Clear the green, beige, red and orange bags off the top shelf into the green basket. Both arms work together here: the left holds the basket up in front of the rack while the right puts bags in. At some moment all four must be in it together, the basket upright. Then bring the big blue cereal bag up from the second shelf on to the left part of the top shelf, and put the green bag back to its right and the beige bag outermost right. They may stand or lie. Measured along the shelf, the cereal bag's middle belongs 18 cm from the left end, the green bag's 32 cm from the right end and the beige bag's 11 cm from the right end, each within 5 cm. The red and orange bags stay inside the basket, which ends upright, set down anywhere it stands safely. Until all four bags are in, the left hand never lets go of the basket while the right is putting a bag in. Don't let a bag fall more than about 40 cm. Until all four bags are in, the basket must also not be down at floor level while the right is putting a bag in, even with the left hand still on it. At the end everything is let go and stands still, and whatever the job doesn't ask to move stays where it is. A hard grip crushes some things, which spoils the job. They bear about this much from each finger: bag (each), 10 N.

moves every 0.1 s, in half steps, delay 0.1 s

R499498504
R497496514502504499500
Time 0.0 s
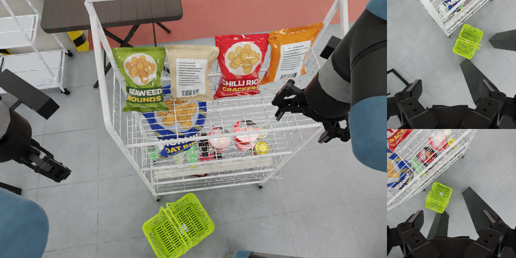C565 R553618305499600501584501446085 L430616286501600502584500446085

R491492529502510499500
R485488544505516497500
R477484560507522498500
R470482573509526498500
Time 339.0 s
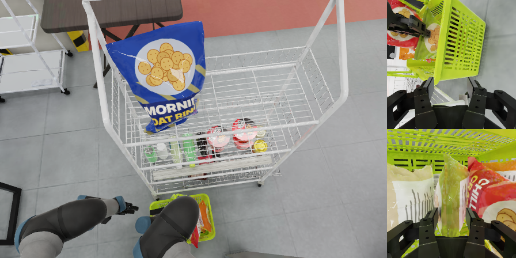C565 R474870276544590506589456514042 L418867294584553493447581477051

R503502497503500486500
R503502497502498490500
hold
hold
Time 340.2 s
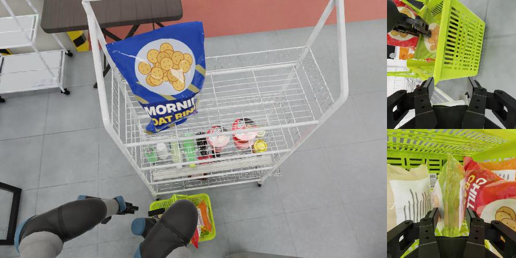C565 R475870276551586508585448513042 L418867294584553493447581477051

hold
hold
R498500500
R496500499
R494502501
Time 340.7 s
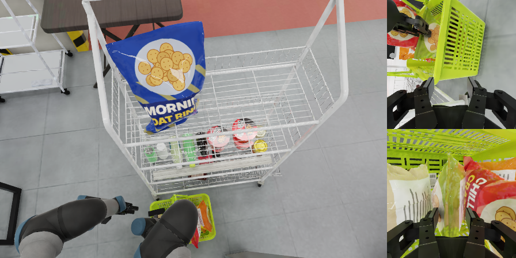C565 R475870276551586508584448513042 L418867294584553493447581477051

R494502501
R494500501
R492500500
R492500500
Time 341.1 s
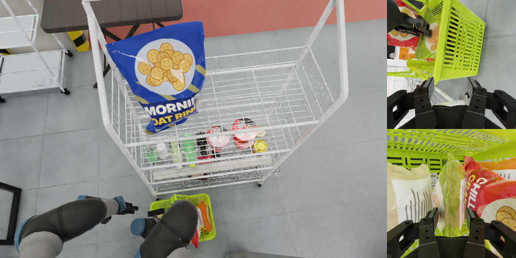C565 R474870276551585508584448513042 L418867294584553493447581477051

R489500501
R494498501
R496498501
R498498501
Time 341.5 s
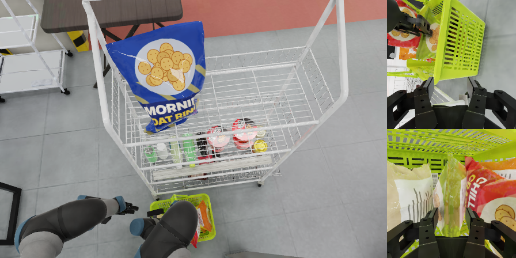C565 R474870275551585508584448513042 L418867294584553493447581477051

R493498502
R495498503
R495498503
R497498503
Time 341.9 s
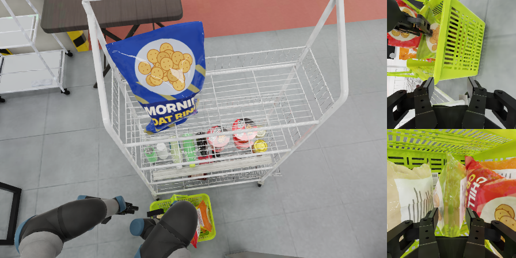C565 R473870275551586508584448513042 L418867294584553493447581477051

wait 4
R500500502499500504500
R502500500498500508500
R504500501499500512500
R504500501498500516500
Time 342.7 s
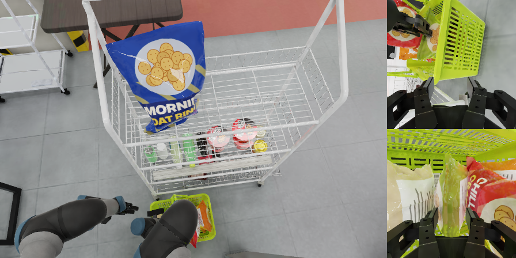C565 R473870276548587507586451514042 L418867294584553493447581477051

R504500501498500518500
R506498501495500519500
R506498501498502518500
R504496501498502518500
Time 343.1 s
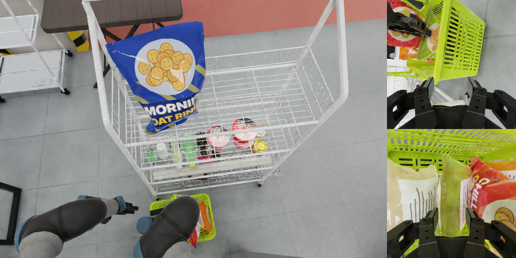C565 R474870276538592506591462514042 L418867294584553493447581477051

R502496499498500518500
R502496499495500519500
R502496500495500519500
R502496500497500520500
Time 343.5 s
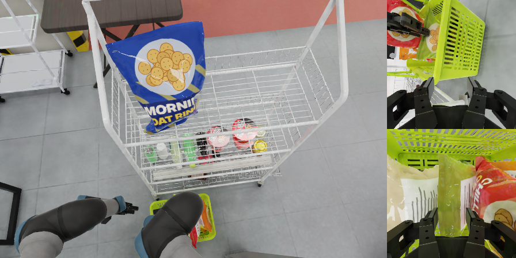C565 R474869276527596504595473515042 L418867294584553493447581477051

R502496500498500518500
R502496499498500518500
R503498497496500517500
R503498497498500518500
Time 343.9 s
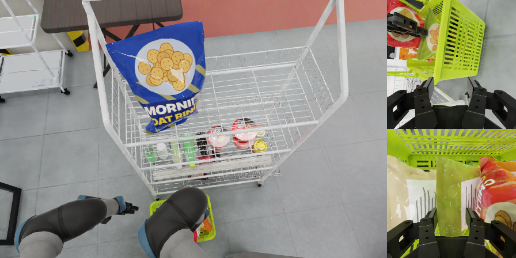C565 R473868276515599502598485515042 L418867294584553493447581477051

R503500497496500517500
R506502493496500517500
R506502493496500517500
R506502491498500518500
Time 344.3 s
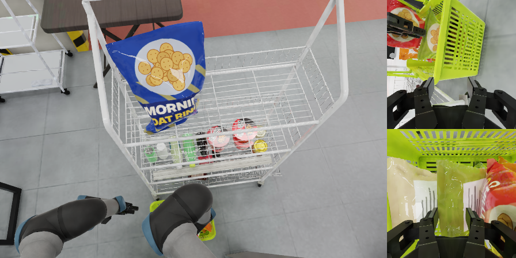C565 R473867277502600501599497515042 L418867294584553493447581477051

R508502492497500514500
R508504492497500512500
R508504492
R508506492
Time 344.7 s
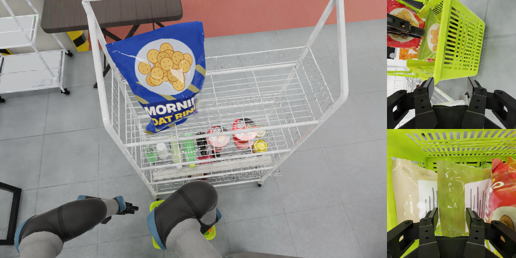C565 R472867277492600500599508515042 L418867294584553493447581477051

R509506490
R508506492
R506504491
R505502495
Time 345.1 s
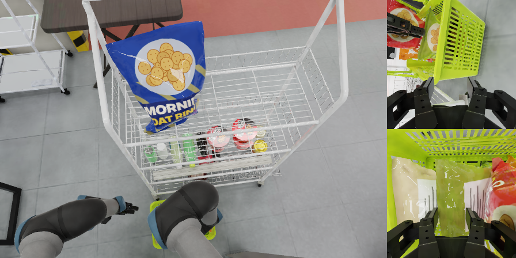C565 R473867276493600499599507515042 L418867294584553493447581477051

R503502497
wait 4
R502500500
R504502499500500502500
hold
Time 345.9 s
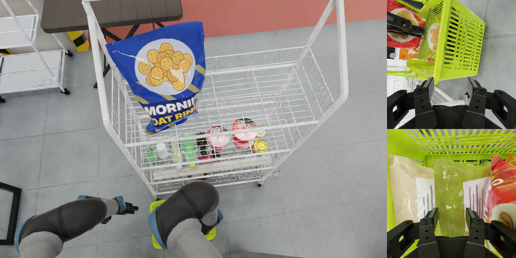C565 R473868276493600499599507515042 L418867294584553493447581477051

R504502499499500504500
R504500501499500506500
R506502501498500508500
R506502501499500506500
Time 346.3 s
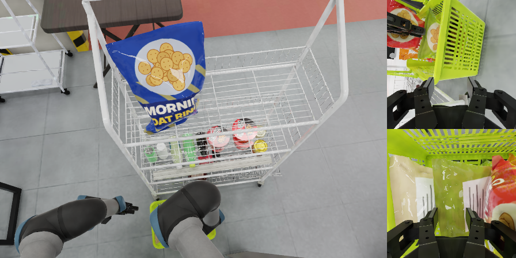C565 R474868276490599499598510515042 L418867294584553493447581477051

R506502501
R504502501498500508500
R504502501499500512500
R504502501498500516500
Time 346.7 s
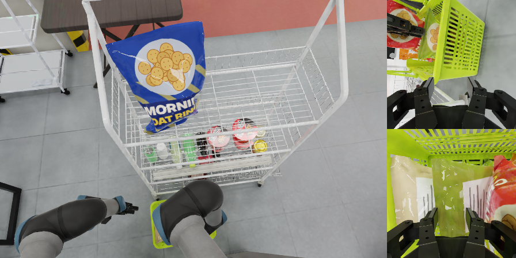C565 R475868276486599498598514515042 L418867294584553493447581477051

R502502500499500514500
R502502500497500512500
R501502502498500508500
hold
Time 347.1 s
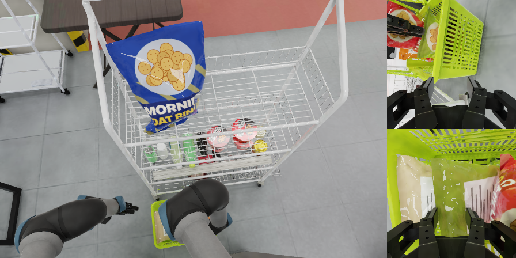C565 R475869276478597496596523515042 L418867294584553493447581477051

hold
hold
hold
R500500502500502498500
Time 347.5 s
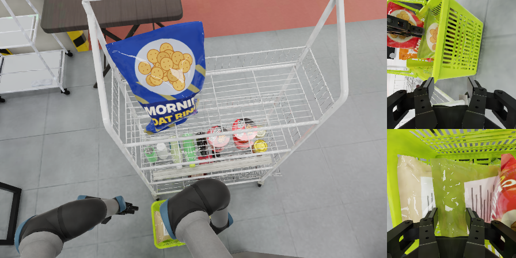C565 R475869276477597496596523515042 L418867294584553493447581477051

R501500502501502494500
R502498500503500486500
R500498502503498480500
R498496501503500478500
R498496501503500478500
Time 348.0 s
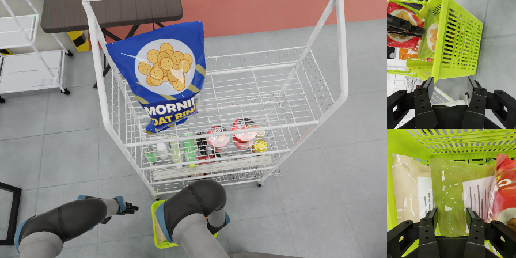C565 R476869276486599498598515515042 L418867294584553493447581477051

R498496501505500481500
R498498501503500480500
R497498503503500480500
R497496503503500478500
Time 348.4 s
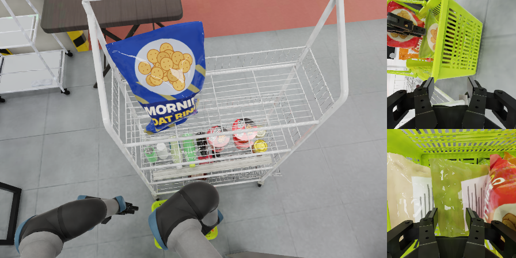C565 R476869276499600499599501515042 L418867294584553493447581477051

R495496503505498479500
R495498503505500479500
R495498505503500480500
R495498505503500480500
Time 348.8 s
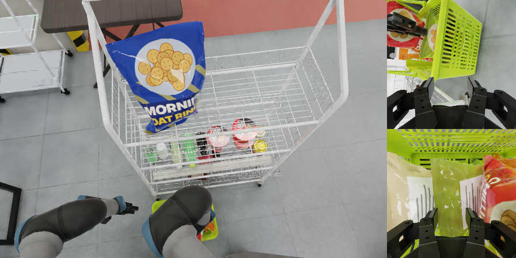C565 R477869276513599502598487515042 L418867294584553493447581477051

R495498505503498480500
R495500503505500479500
R495500503505500479500
R493500502505500479500
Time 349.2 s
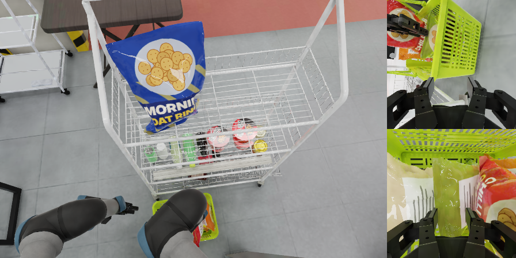C565 R477870276526596503595474515042 L418867294584553493447581477051

R496500501503498480500
R498502500503500480500
R498502500503500478500
R499504498503500478500
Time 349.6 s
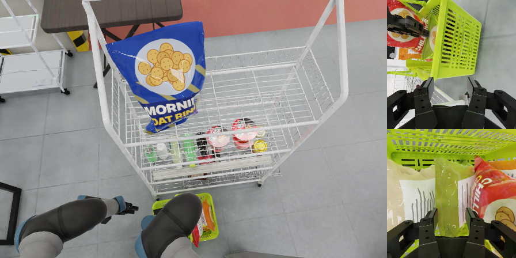C565 R477870276538592505591461514042 L418867294584553493447581477051

R499504498503498478500
R499504498503500480500
R498502500504500483500
R499500498503500488500
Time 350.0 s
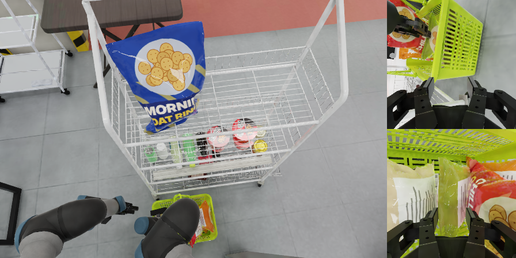C565 R477871276551586507585449513042 L418867294584553493447581477051

R499500498501498494500
hold
hold
hold
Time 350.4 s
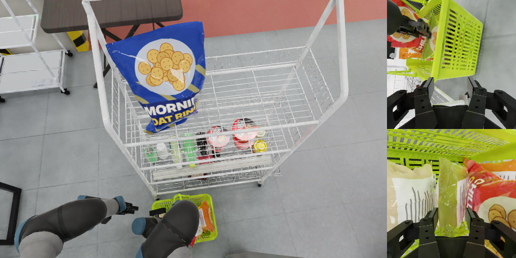C565 R477871277554584508583446513042 L418867294584553493447581477051

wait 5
L510498502498502501500
L520496503497506503500
L528496505497508503500
L530496505499510504500
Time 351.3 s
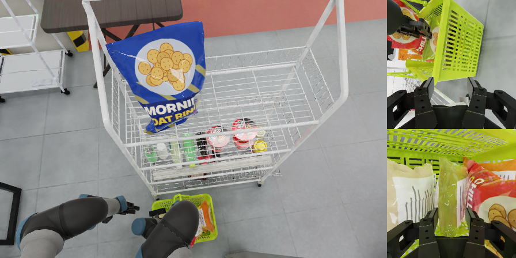C565 R477871276554584508583446513042 L421866294584554491445581477051

L532496506499510506500
L529494507499510506500
L527494509499508506500
L529494509499508506500
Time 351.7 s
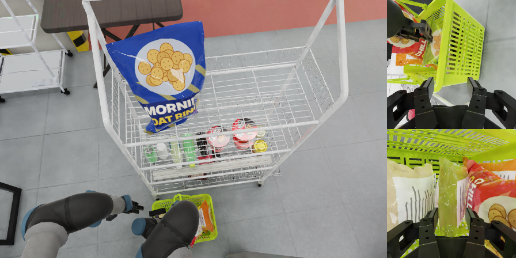C565 R477871276554584508583446513042 L426866294581556485442579479051

L531496508499510506500
L527496507499508504500
L524502510499508504500
L526506513497510505500
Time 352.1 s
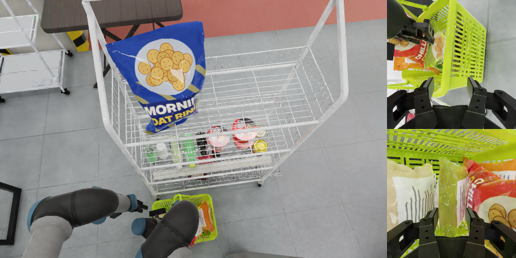C565 R477871276554584508583446513042 L431865295579559480438577482051

L527508515496512507500
L526512511496510507500
L524516510499510506500
L522518512499510506500
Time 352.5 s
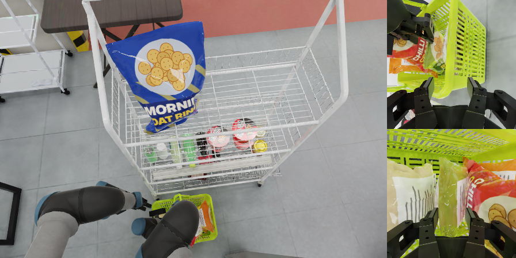C565 R477871276554584508583446513042 L436867298575561474434574484051

L521516507497510505500
L519514505497508505500
L520514503497506503500
L518514500497506503500
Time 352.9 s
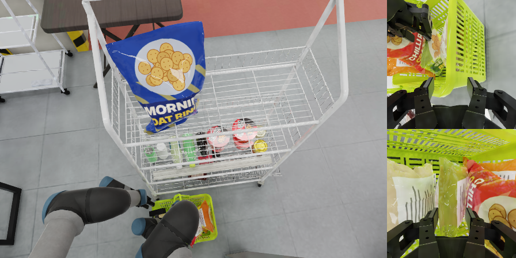C565 R477871276554584508583446513042 L439869300571563470431571488051

L511510497
L510510494
L510512494
L512514493500502502500
